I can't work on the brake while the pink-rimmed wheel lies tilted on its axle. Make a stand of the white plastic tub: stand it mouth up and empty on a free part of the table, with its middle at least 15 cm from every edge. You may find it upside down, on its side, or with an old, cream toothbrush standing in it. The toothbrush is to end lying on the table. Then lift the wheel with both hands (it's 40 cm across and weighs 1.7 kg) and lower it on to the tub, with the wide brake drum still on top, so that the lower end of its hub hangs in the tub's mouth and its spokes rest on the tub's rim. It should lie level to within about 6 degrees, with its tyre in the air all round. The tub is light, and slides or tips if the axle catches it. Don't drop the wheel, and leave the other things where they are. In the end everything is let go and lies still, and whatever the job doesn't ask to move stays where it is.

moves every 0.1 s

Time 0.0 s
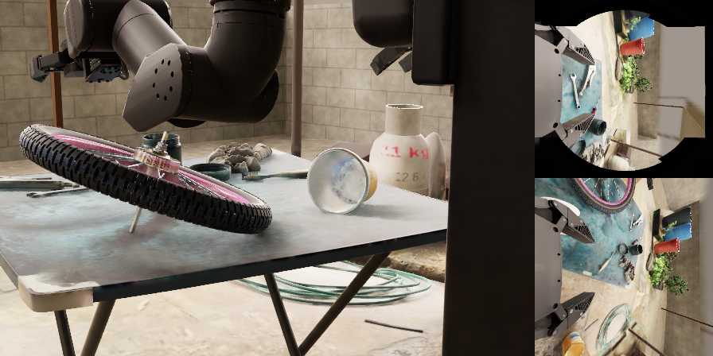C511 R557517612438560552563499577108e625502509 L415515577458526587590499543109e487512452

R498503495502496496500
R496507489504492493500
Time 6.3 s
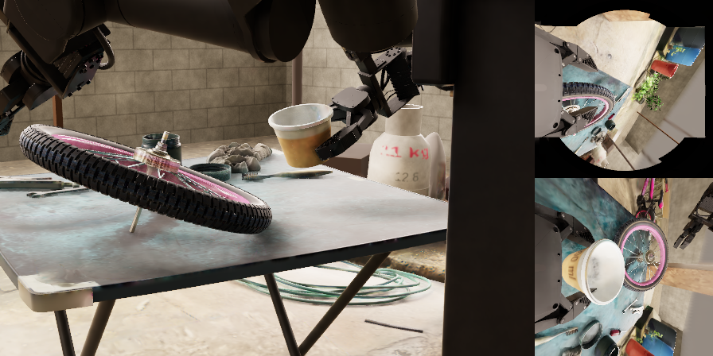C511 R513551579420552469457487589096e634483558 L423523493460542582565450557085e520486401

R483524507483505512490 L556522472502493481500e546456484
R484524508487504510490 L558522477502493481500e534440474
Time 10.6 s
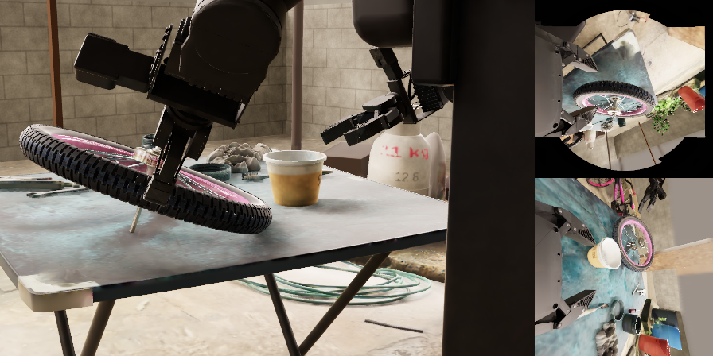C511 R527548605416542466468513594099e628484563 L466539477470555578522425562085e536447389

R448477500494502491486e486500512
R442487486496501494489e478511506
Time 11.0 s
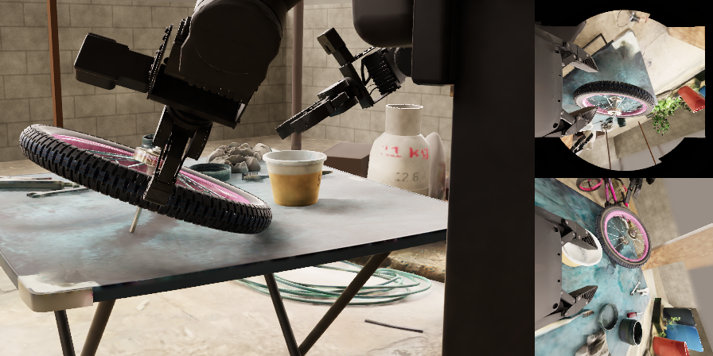C511 R505545600420548465473522594086e619487566 L466539477470555578522425562085e536447389

R440499471498501497500
R440500470498500497500
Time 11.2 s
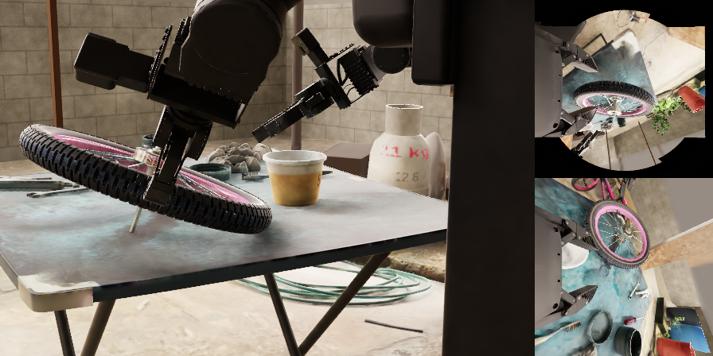C511 R493546594421550465475525594085e612490567 L466539477470555578522425562085e536447389

R441500471497500497500
R441500471497501497500e452517494
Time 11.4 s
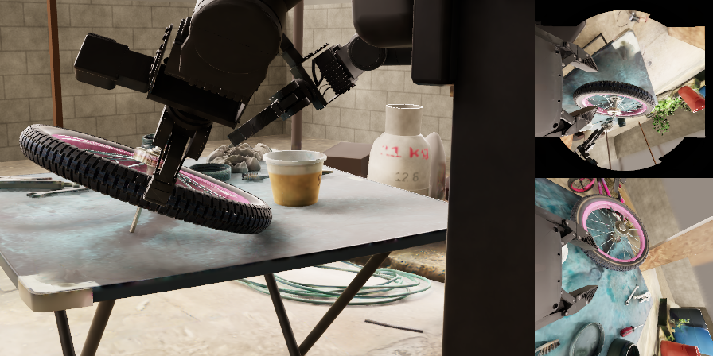C511 R481547589422552465476528593085e603493567 L466539477470555578522425562085e536447389

R447501475498501497500e454514492
R453499477497501498500
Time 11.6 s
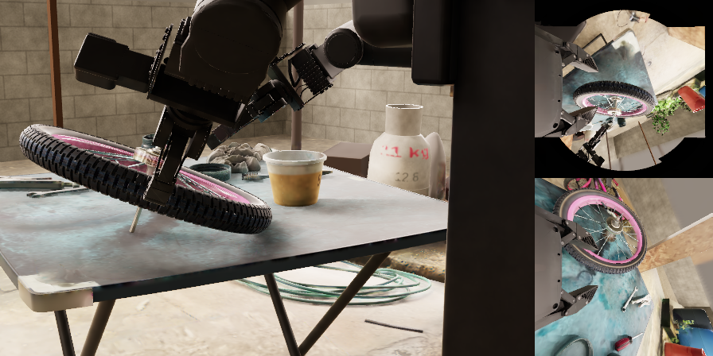C511 R471547584423553464477530593085e595496565 L466539477470555578522425562085e536447389

R465500485
R472500487499500499500
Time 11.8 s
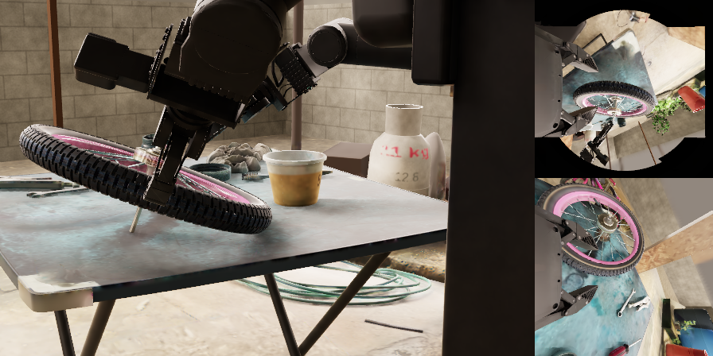C511 R464547581423553464478531592085e589496565 L466539477470555578522425562085e536447389

R486501494
R495499498
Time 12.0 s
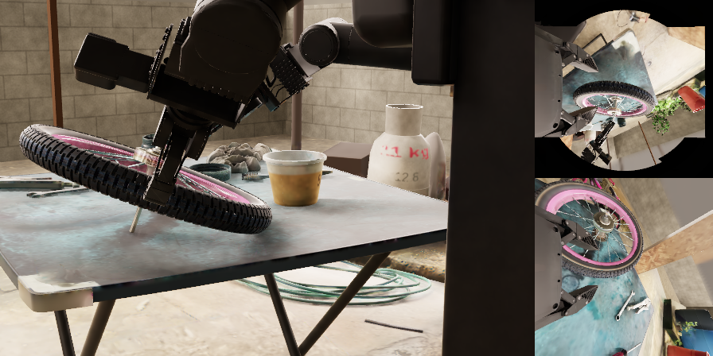C511 R462547579423553463478531592085e586497564 L466539477470555578522425562085e536447389

R500501502
R500501502
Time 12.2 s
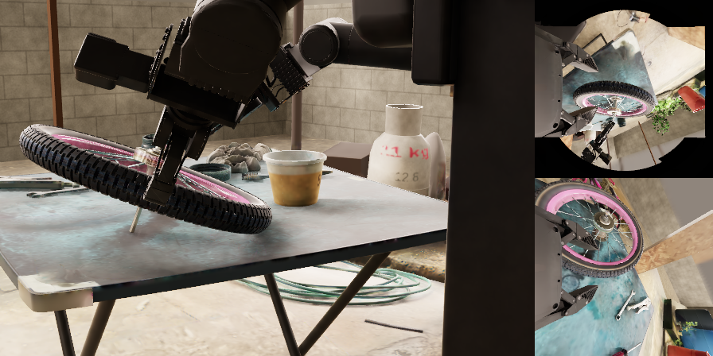C511 R462547579423553464478532592085e586496564 L466539477470555578522425562085e536447389

hold
hold
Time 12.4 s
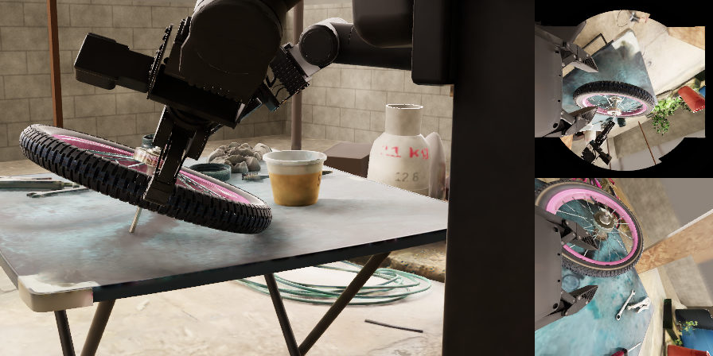C511 R462547580423553464478531592085e586496564 L466539477470555578522425562085e536448389

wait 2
R494504498 L497505506501501501500
R488508495 L493510511
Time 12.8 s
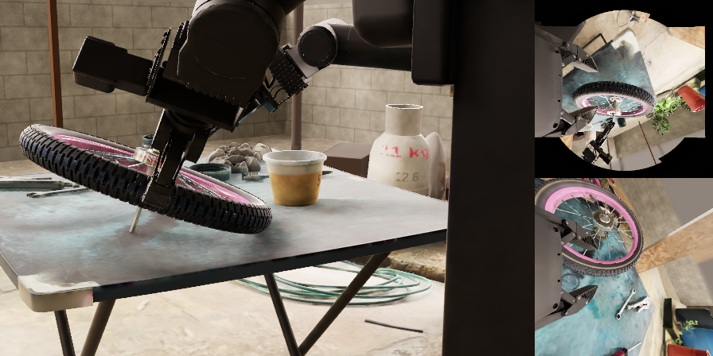C511 R460548579423553464479531593085e584497564 L466541478470555578523425562085e534450389

R481512489 L489515519502501501500e472523490
R476515488 L487519524502502500500e464527489
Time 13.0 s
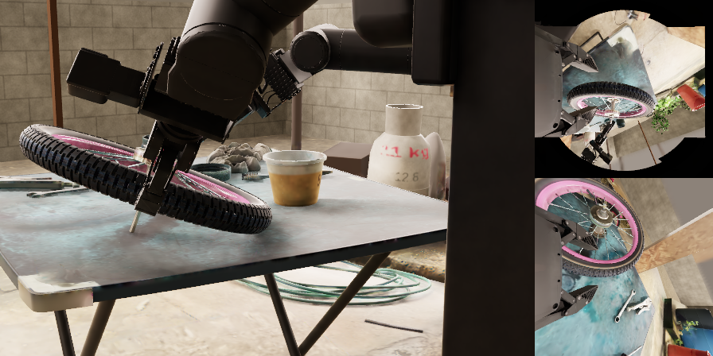C511 R456551578423553464479531593085e581497563 L463544482470554579524425561085e530454387

R475516486 L490520527502503500500
R476515487 L489517528
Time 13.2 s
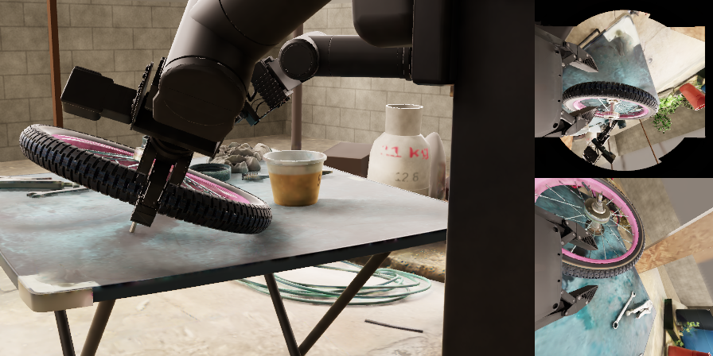C511 R451554575423553464478531593085e576497561 L461548487471554579525424560085e524461387

R482512490 L492513523e475521499
R486509492 L495509519e474513496
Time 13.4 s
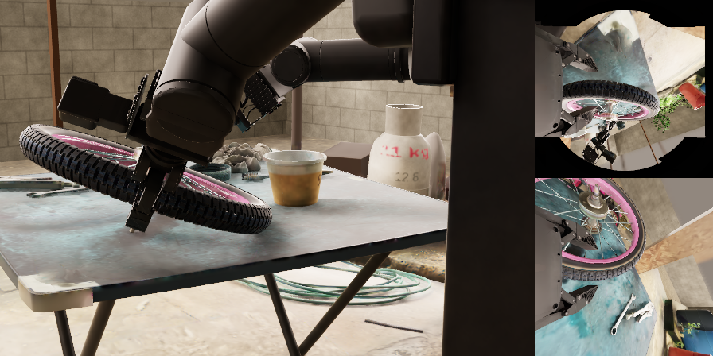C511 R448557573423553464478531592085e572497560 L459551491471553580525424560085e520465387

R490507495e489494503 L499507513
R492505496e492494505 L499505510
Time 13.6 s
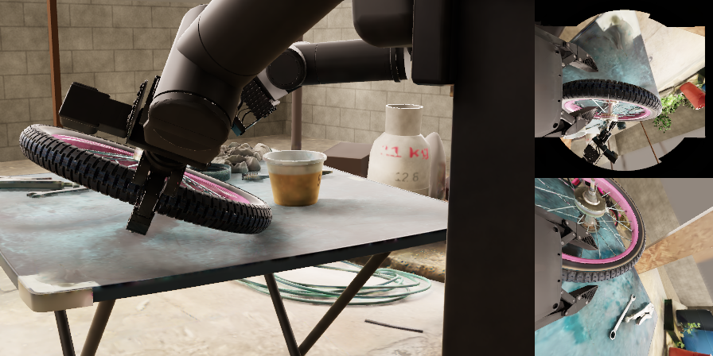C511 R446558572423553464478532592085e570496561 L459552493471553580525424560085e517467387

R498503500501499499460 L499502505500500500460
R500501500500500499460 L500500503500500500460e493500498
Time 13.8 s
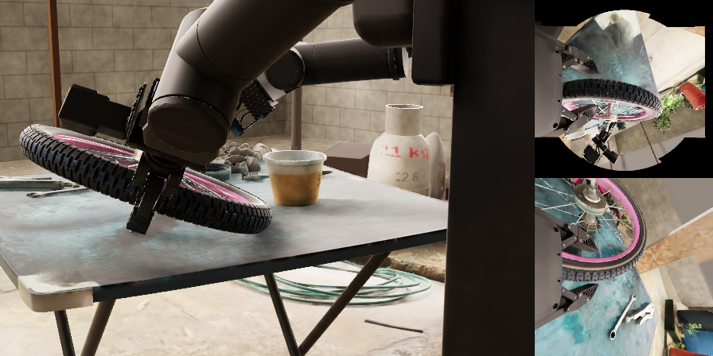C511 R445559572424554464478531592068e569495561 L458552494471553580525424560068e516467387

R500499499500500500460 L501500502500500500460e493498497
R499499499500499500460 L502500501500500499460
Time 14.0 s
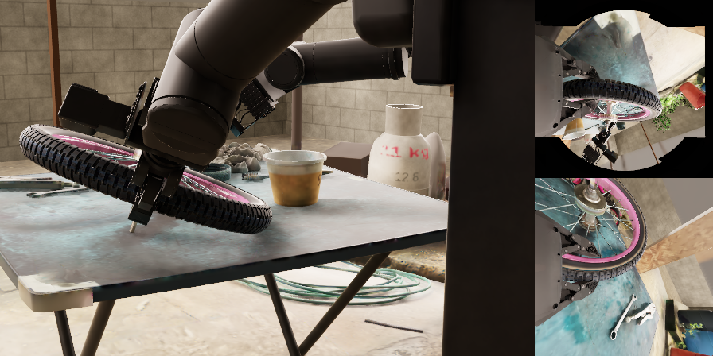C511 R445559572424554464479532592055e569495561 L458552494471553580525424560047e515467387

R499499499500499500460 L502500500500500499460
R499499499500500500460 L501500500500500499460
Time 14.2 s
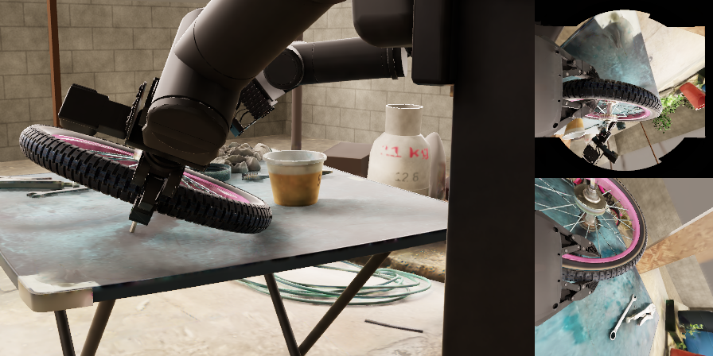C511 R445559572424554464478532592055e569495561 L458552494471553580525424560048e515467387

R500499499500500501460 L501500500500500500460
hold
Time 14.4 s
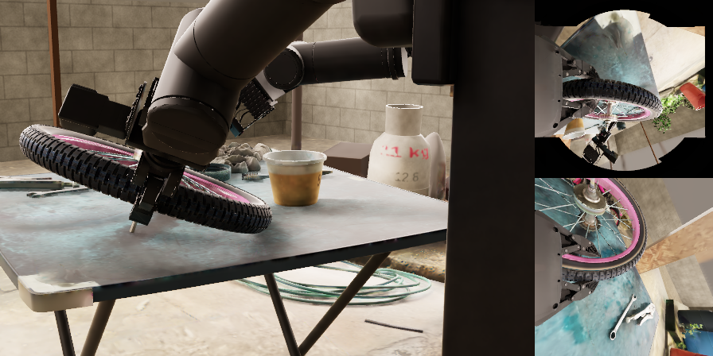C511 R445559572424554464478531592055e569495561 L458552494471553580525424560048e515467387

hold
hold
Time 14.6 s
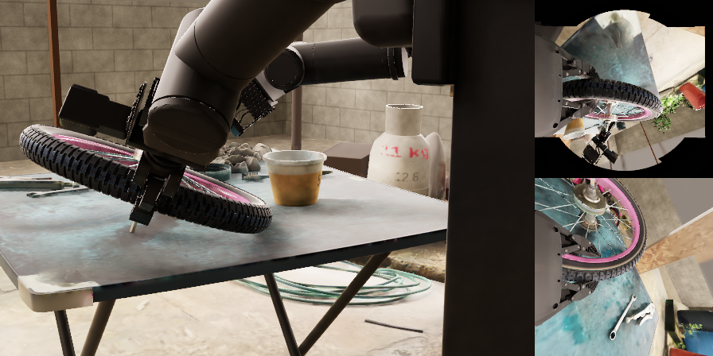C511 R445559572424554464478531592055e569495561 L458552494471553580525424560048e515467386

hold
R500491500501500498490 L500493500501500498490
R501483500501500496490 L500485501501500496490
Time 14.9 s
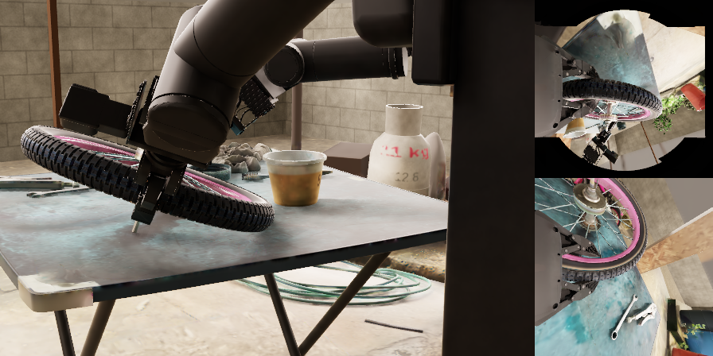C511 R447559572426557464480532593055e570495562 L459552494473554580522423560048e515466386

R500469502502500495490 L499474502503500495490
R498455505503500495490 L497464505504501494490
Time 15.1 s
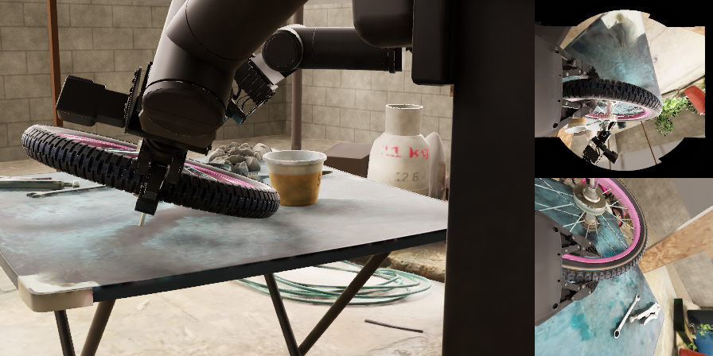C511 R448554572429562465482532593055e570494564 L460547494476555580518421559047e513462384

R508449514504501495490 L504461513504502493490e484481490
R519451522504503494490 L511463520504503492490
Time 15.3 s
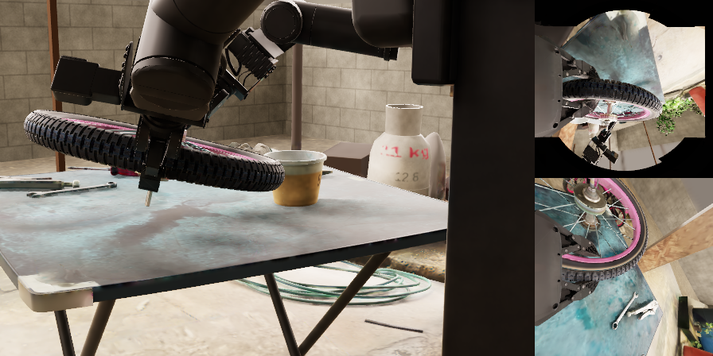C511 R452546575433567468486531594055e572491568 L462540496481555582514419557047e510459383

R528457527504504493490 L518468526505504491490
R531460530504504493490e514481523 L520471528505505492490
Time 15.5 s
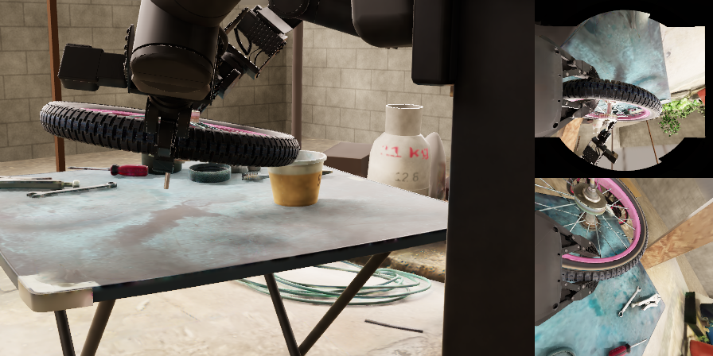C511 R459540580437572471491530595055e575489571 L467535501487554583510417555047e507458382

R535464533503505494490e518481522 L522475531504506492490
R537467535503505495490 L523477534504506493490
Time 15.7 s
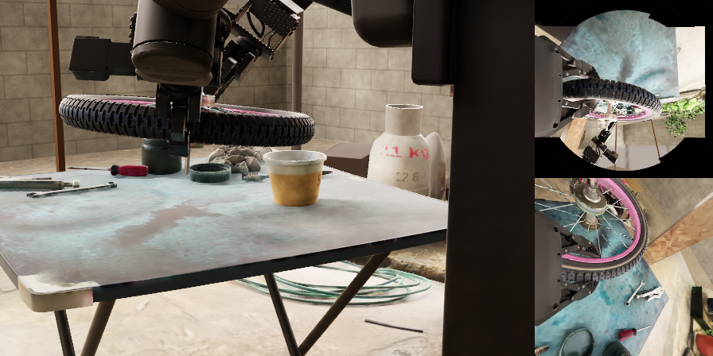C511 R468535586441576474496529596055e579485575 L472531507494553584507416554047e504460382

R539472536503506496490 L525481535503506495490e491523507
R540475536502506497490 L526484536503506495490
